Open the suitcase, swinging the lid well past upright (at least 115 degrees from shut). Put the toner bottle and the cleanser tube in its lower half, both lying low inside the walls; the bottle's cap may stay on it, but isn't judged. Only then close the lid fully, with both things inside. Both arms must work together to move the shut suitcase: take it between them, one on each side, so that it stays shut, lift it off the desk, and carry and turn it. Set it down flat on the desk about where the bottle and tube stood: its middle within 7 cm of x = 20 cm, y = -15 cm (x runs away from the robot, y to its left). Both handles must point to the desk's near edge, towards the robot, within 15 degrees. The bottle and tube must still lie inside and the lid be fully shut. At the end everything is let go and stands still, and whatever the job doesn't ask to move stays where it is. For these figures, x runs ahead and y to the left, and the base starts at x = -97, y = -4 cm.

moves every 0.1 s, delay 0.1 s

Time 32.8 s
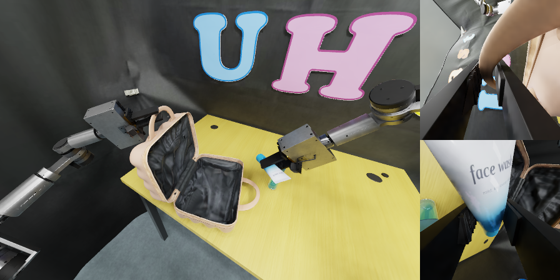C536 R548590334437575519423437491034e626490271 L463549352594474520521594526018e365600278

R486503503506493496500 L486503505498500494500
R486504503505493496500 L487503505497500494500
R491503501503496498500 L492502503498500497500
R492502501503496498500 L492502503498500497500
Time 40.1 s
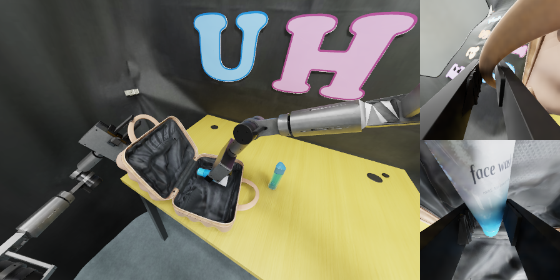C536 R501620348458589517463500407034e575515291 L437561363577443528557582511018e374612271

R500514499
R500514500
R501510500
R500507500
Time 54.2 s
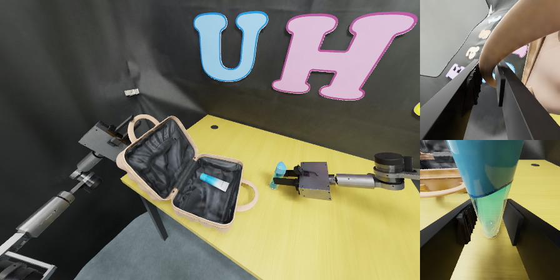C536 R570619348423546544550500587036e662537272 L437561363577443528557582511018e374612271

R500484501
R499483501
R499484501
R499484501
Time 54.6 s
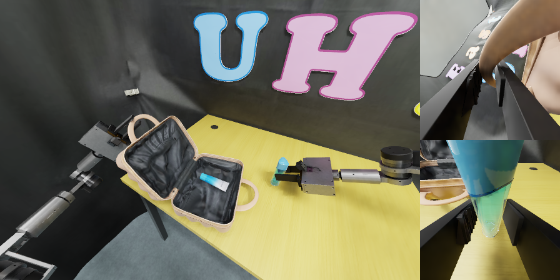C536 R570613348423546544550500587036e662533270 L437561363577443528557582511018e374612271

R500488501
R500488501
R500486500
R500484500
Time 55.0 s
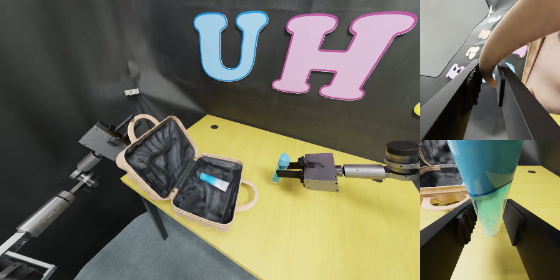C536 R570608348423546544550500587036e662529269 L437561363577443528557582511018e374612271

R499483501
R499484501
R499484501
R500488500
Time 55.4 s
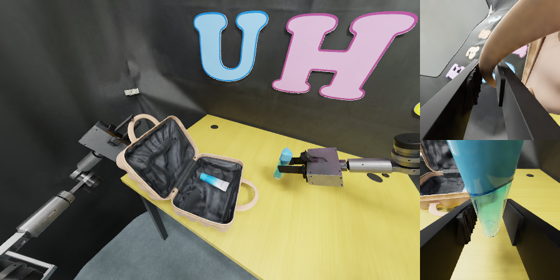C536 R569602348423546544550500587036e662524268 L437561363577443528557582511018e374612271

R500494500
hold
hold
hold
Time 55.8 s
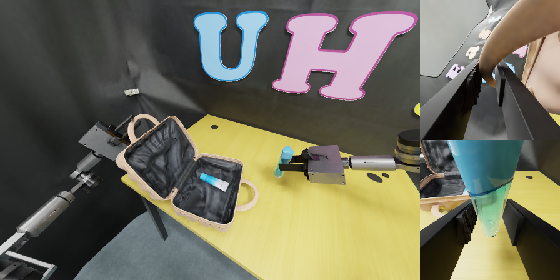C536 R569600348423546544550500587036e662523267 L437561363577443528557582511018e374612271

hold
R498499500502498499500e499499501
R493498500506494495500e495496504
R487497499512488490500e489491509
R480496498517482485500e482487513
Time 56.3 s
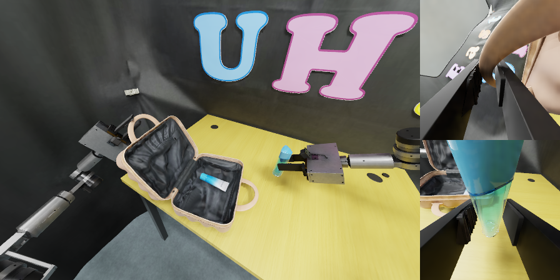C536 R567599348423547542543491590036e660521269 L437561363577443528557582511018e374612271

R474497497522476482500e476484516
R468497495527471479500e470483519
R464499494529467477500e465482520
R459501492531462476500e459482521
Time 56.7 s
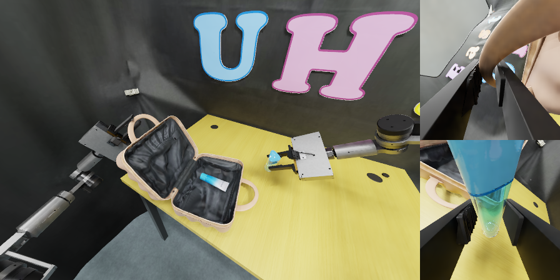C536 R555598346424557530500453588036e649515276 L437561363577443528557582511018e374612271

R457504490533459475500e454484521
R455506488534457476500e451485519
R453507487534455477500e448488517
R452508486533454478500e446491515
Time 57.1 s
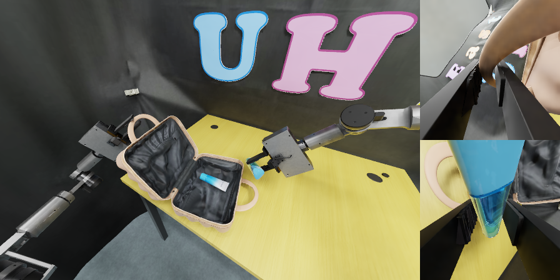C536 R538600342434573517435433536036e630509284 L437561363577443528557582511018e374612271

R451509485531454479500e445494512
R451509484530455481500e446497509
R452508483528457483500e448499505
R455507483525461485500e452501503
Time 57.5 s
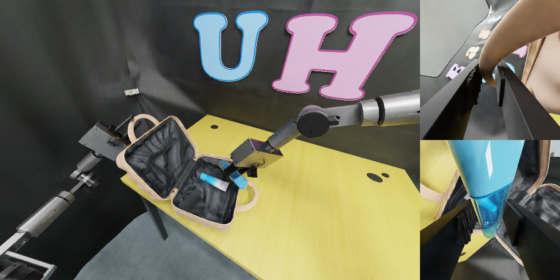C536 R518604337449585513420459456036e608506289 L437561363577443528557582511018e374612271

R458506483522465487500e457502500
R463504484518470489500e463503499
R469503486515475492500e471503498
R477502489511482495500e479502498
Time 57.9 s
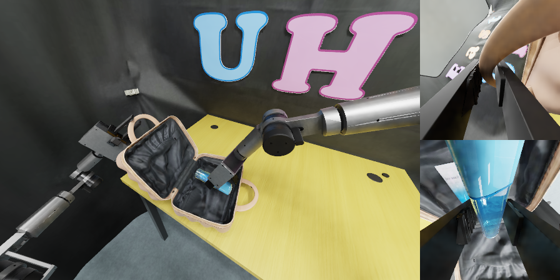C536 R501606331458589517448492415036e592507290 L437561363577443528557582511018e374612271

R487501493506490497500e488501498
R495500498502496499500e495500499
hold
hold
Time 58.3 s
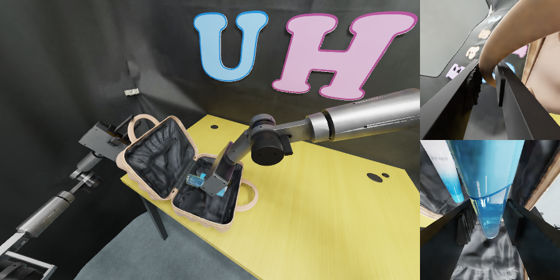C536 R496607328459589518460500408036e587508289 L437561363577443528557582511018e374612271

hold
hold
R500505500
R500511500
R501514500
